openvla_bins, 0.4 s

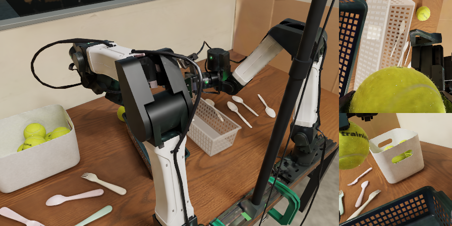R -5 -85 869, -96 21 -17, -22 -28 93, 92. L -92 -74 780, 51 7 86, 34 -93 -13, 65. Camera 655, 1 -80 -60

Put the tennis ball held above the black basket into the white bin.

170 107 179 116 210 124 255 51 147 109 104 78 187 65
